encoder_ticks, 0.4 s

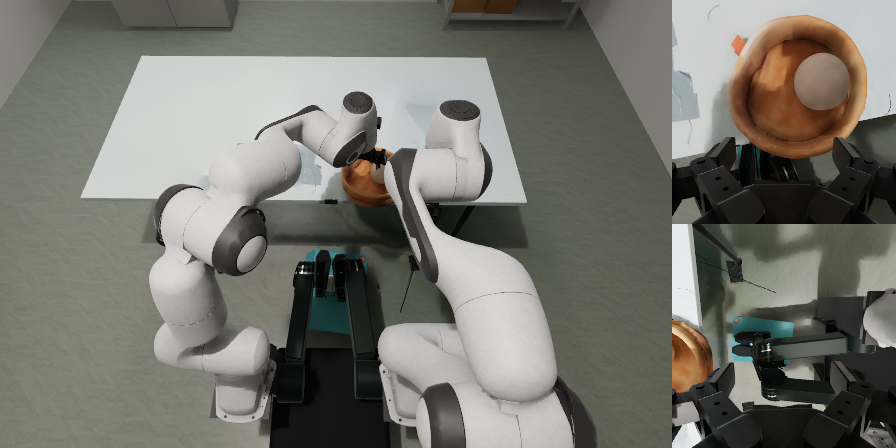R joints 0 -42 1 -140 -1 98 46, 331 -248 311, -1 -2 -100, -100 0 1, 85. L joints -6 16 -28 -107 13 134 -74, 572 -105 185, 22 -10 -97, -20 -98 5, 85. Camera -146 -34 1088, 48 1 -87, 1 -100 -1
2052,1575,2059,453,2040,3167,2567,85,1976,2226,1734,829,2196,3575,1203,85

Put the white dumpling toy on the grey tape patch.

2052,1575,2059,453,2040,3167,2567,85,1914,2325,1763,934,2257,3560,1107,85
